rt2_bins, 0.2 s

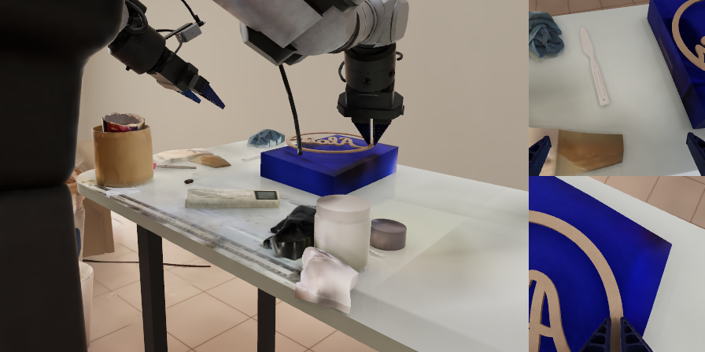R 639 -70 81, 54 30 -79, 49 -87 0, 9. L 443 214 149, 81 -12 -57, -15 -99 0, 103. Camera -214 -641 283, 67 69 -27, 72 -69 1

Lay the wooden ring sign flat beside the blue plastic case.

0 128 127 134 128 128 128 255 128 128 128 128 128 128 0
